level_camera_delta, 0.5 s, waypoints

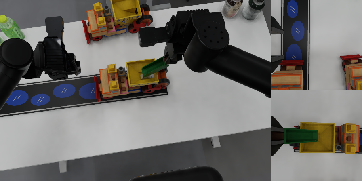R 108 872 392, -16 99 -4, -17 1 99, 16. L -219 899 356, -3 98 18, 99 1 14, 40. Camera 1113, 0 95 31, 100 0 0

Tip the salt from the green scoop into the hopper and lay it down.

R482487499504499481484 L500500500500500500501
